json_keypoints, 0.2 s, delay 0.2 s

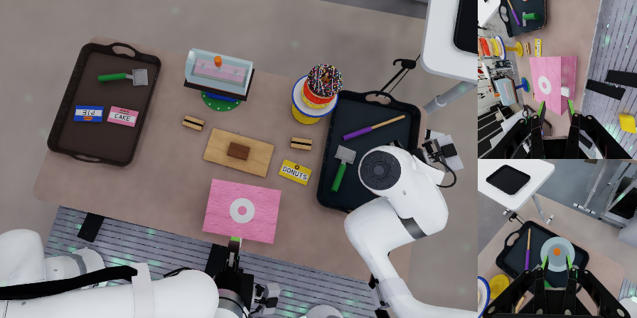R 489 -460 215, 29 -50 -82, -86 -51 0, 45. L 189 -68 175, 61 4 -79, -79 -7 -61, 53. Camera 232 -73 1048, 21 5 -98, 22 -98 0
{"right": {"points": [453.6, -400.7, 312.5, 516.9, -443.9, 214.6, 460.8, -476.9, 214.5]}, "left": {"points": [115.6, -72.8, 269.6, 160.8, -70.6, 152.7, 217.8, -65.7, 197.2]}}

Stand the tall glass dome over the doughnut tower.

{"right": {"points": [464.5, -416.4, 284.3, 528.1, -459.4, 186.5, 472.1, -492.5, 186.2]}, "left": {"points": [144.6, -45.0, 270.2, 189.6, -42.1, 153.2, 243.4, -20.4, 197.0]}}
